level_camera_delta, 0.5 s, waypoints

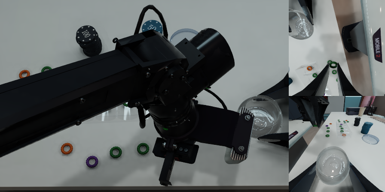R 160 660 286, -94 35 1, 1 1 100, 74. L 25 610 218, 20 98 -7, -29 0 -96, 20. Camera 685, -6 89 45, 100 7 0

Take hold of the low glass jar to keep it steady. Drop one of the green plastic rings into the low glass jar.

R500500500500500500459 L586488546487485443480
